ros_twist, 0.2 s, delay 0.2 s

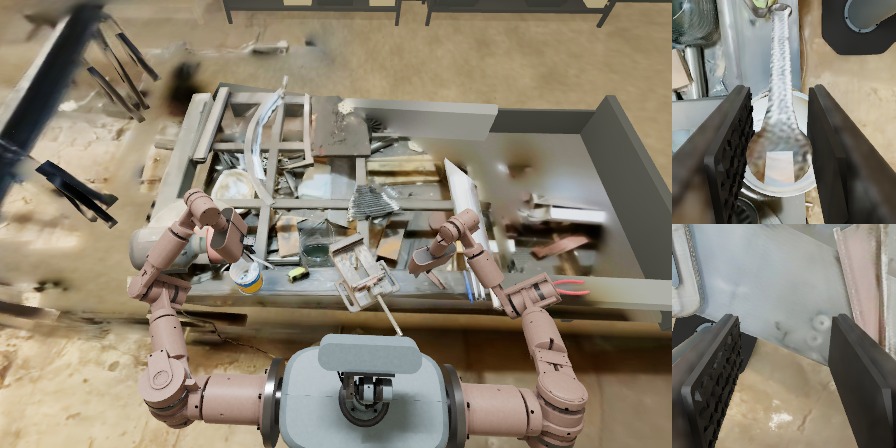R 488 -237 101, 8 5 -100, 39 -92 -2, 39. L 470 367 224, -2 -26 -97, -100 2 2, 23. Camera -89 38 1318, 54 3 -84, 4 -100 -1

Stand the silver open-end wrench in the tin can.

right_twist: {linear: {x: -0.036, y: -0.267, z: -0.066}, angular: {x: -0.02, y: 0.11, z: -0.43}}
right_gripper: {position: 0.040}
left_twist: {linear: {x: -0.004, y: 0.098, z: -0.086}, angular: {x: 0.46, y: 0.01, z: 0.15}}
left_gripper: {position: 0.000}
